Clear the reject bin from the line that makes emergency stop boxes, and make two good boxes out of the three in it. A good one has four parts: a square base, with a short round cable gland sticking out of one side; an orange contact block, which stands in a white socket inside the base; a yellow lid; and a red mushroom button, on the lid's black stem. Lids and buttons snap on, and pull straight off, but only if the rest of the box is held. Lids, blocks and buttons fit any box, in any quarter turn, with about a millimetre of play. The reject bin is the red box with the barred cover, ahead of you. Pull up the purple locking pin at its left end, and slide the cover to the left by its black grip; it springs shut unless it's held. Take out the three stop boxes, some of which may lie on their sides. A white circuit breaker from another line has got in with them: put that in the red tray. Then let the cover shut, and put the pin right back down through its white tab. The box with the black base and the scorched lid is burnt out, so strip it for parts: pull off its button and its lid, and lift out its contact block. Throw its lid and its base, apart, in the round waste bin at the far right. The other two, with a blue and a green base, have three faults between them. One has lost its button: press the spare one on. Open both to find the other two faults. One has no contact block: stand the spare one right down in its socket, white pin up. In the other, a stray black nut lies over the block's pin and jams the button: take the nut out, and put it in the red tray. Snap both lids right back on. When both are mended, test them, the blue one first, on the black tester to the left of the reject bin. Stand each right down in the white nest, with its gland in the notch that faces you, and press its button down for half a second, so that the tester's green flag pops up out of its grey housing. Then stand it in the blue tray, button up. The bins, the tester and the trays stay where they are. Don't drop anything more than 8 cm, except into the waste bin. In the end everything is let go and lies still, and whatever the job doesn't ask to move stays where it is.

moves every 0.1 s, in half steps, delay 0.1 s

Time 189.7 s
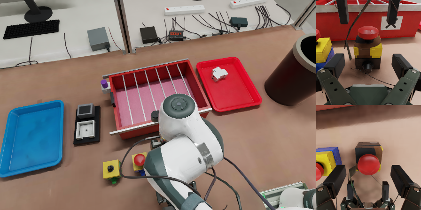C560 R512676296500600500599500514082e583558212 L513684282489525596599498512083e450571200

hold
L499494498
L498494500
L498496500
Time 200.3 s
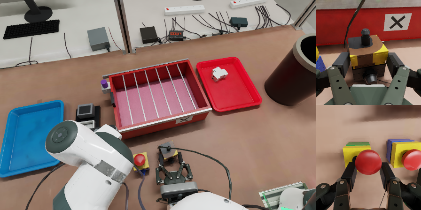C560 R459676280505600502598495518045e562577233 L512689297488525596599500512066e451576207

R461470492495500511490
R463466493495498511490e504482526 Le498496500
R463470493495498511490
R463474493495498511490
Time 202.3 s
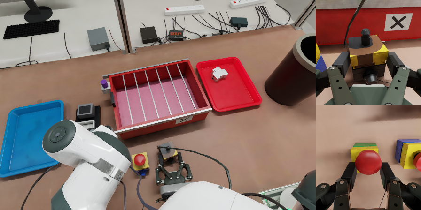C560 R453676279500600501598500518045e561577237 L511689297488525596599500513066e451576206

hold
R503502503
R503504503
R504504501
R504502501
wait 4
Re501498504 L500500500500500500517e500498502
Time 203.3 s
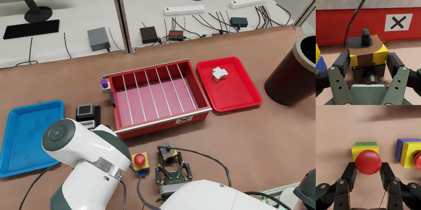C560 R453675279499600500598501518045e561576237 L511688297488525596599500513066e451576206

R499502498 L500500500500500500517
R493500494500496500490 L500500500500500500517
R493498494e499498512 L500500500498500500513e500498502
R491496496 L500506500
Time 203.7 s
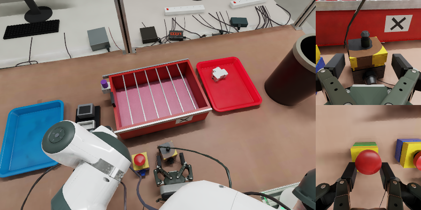C560 R453676279500600501598500519045e561577237 L511688297487525596599499513083e450575206

R487494495498496501490 L498508500
R487494495 L498520500
R488494497 L500528500
R488494499 L502538500
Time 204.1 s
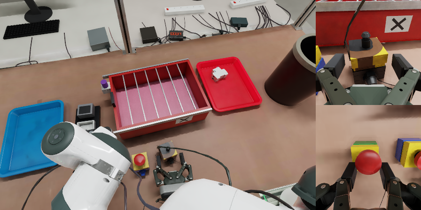C560 R453676278500600501598500520045e561576238 L511688297487525596599500513083e450575206

R488494499 L504546501
R488494499 L506548501
R488494499 L508548502
R489496501 L514546503
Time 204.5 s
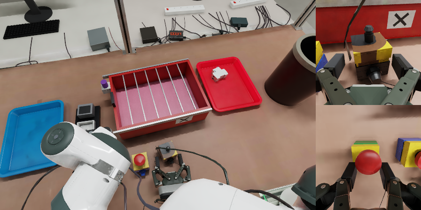C560 R453676278500600500598500520045e561576238 L509691296487526596599502513083e451576206

R493498502 L517540504
R497502503 L519534505
R500508502 L521528505
R502514500 L521524505
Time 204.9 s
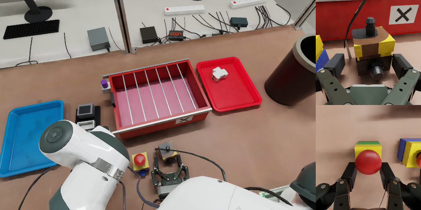C560 R451675278499600500598501520045e561576239 L508693296487526596599502513083e452578207

R502518499 L521522505
R502520500 L521522505
R501520502 L519520505
R501518504 L513516505
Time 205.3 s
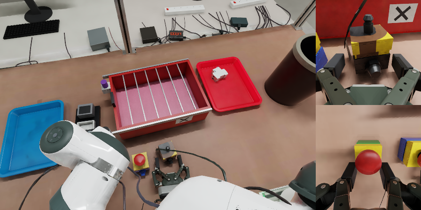C560 R451676278499600499598501521045e561576239 L510695296487526596599501513083e452579207

R499516504 L507510504
R499514504 L503502503
R499514504
R499514504 L498494501
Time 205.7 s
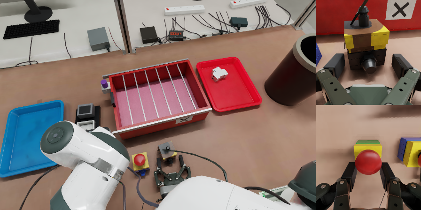C560 R452676278499600499598501521045e561577239 L511697296488526596599500513083e453582207

R499514504 L496494501
R497510503 L496496501
R497506503 L496496501
R497502503 L496496501
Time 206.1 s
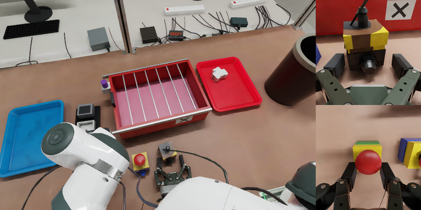C560 R452678278500600500598500521045e561577239 L512697297488526596599499513083e453582207

R497498503 L496496499
R497498503 L497496497
L499496498
L499496498
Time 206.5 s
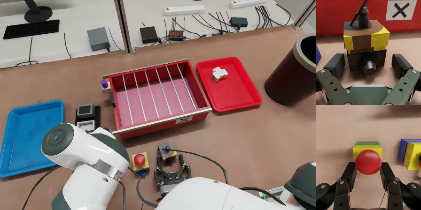C560 R452678278500600500598500521045e561578239 L511697297487526596599499513083e453582207

L497496497
R499502498 L497498497
R499506496 L497500497
R499512496 L495500497
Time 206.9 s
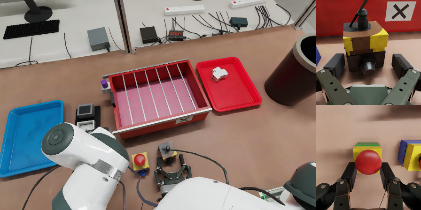C560 R451678279500600501598500521045e560578239 L512696297488526596599499513083e453582207

R499516496 L497500497
R499524496
R499530496
R499530496e496508501 Le500500500
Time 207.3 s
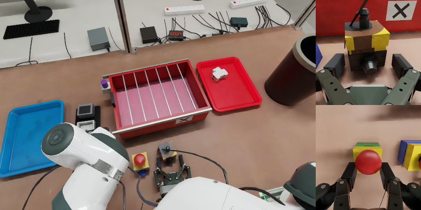C560 R451678279500600501598500521045e560578239 L511696297487526596599499513083e453581207

R499536496
R499544496
R501550496
R501550496e494514507 Le500502500
R501556496
R501558496
R503562497
R503562497e493516513 Le500502500
R503568497
R503572497
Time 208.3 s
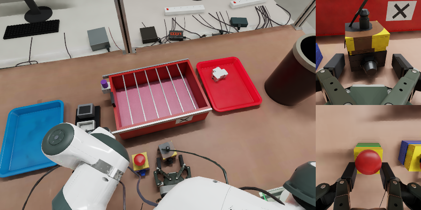C560 R451678279499600501598501521045e560578240 L511696296487526596599500513083e453581207

R503574495
R505574495
R506572493
R508572494
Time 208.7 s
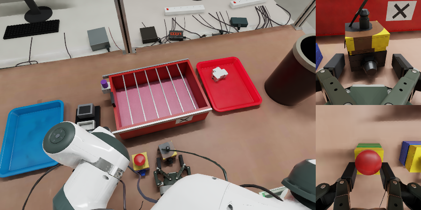C560 R450679279499600500598501521045e560578240 L511696296487526596599500513083e453581207

R508570492
R510570492
R511568490
R513566489
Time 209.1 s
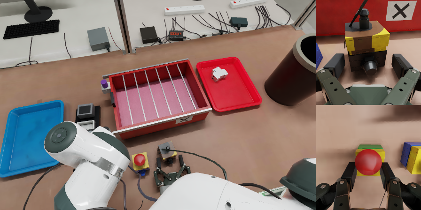C560 R450680280498600500598502521045e560579241 L511696296487526596599500513083e453581207

R515560487
R516540485
R519538480498500493490
R519538480498500493490
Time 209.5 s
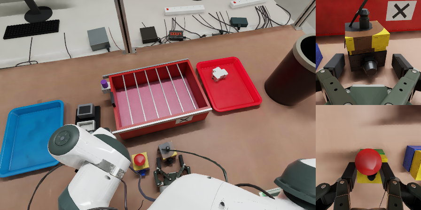C560 R449683281497600502598503521044e559580241 L511696296487526596599500513083e453581207

R514528485498500493490
R509518490498500493490
R505510495498500493490
R500500500498500493490
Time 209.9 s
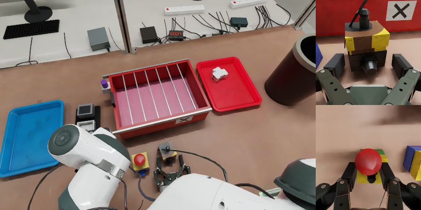C560 R449683281497600502598503521044e559580241 L511696296487526596599500513083e453581207

R502490499498500493490
R503482497497500495490
R505468495
R506456493
